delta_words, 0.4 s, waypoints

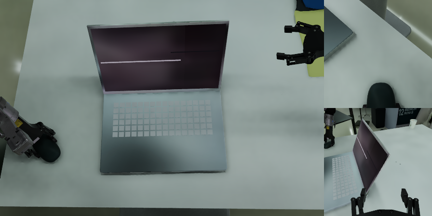R 270 618 378, -87 37 33, 36 0 93, 70. L -377 845 188, 33 89 -32, -69 0 -72, 57. Camera 864, -4 94 34, 100 4 0

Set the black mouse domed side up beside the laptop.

R right 0 tipaway 0 open 1 L right 13 up 50 away 4 tipaway 0 close 6
